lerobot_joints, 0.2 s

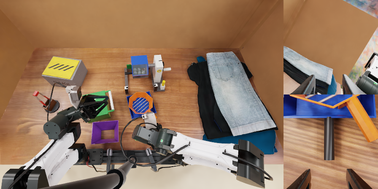R joints 71 57 28 -41 26 51, 135 -89 74, 53 14 -84, 26 -97 1, 39. L joints -3 55 10 89 66 -74, 179 93 315, 27 -92 29, -86 -9 50, 32. Camera -48 -50 805, 46 0 -89, 0 -100 0
{"right_j1.pos": 71.1, "right_j2.pos": 56.8, "right_j3.pos": 27.7, "right_j4.pos": -41.3, "right_j5.pos": 26.0, "right_j6.pos": 50.7, "right_grip.pos": 42, "left_j1.pos": -3.1, "left_j2.pos": 54.6, "left_j3.pos": 9.6, "left_j4.pos": 88.9, "left_j5.pos": 66.5, "left_j6.pos": -73.8, "left_grip.pos": 34}

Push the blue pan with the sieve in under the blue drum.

{"right_j1.pos": 70.7, "right_j2.pos": 57.2, "right_j3.pos": 25.8, "right_j4.pos": -38.0, "right_j5.pos": 26.8, "right_j6.pos": 49.5, "right_grip.pos": 43, "left_j1.pos": -3.1, "left_j2.pos": 54.6, "left_j3.pos": 9.6, "left_j4.pos": 88.9, "left_j5.pos": 66.5, "left_j6.pos": -73.8, "left_grip.pos": 34}
